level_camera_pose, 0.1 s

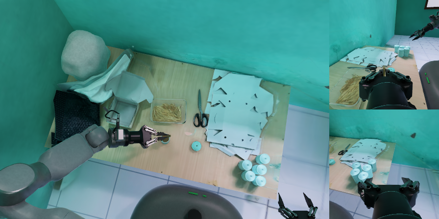R 495 1125 -93, -2 60 80, 100 1 2, 97. L 8 1116 137, 92 38 8, 9 0 -100, 6. Camera 1236, -1 98 22, 100 1 0
R624781227498560580600501502097 L502779284592538508509500400006

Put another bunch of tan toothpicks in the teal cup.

L502781284592538508508500400002
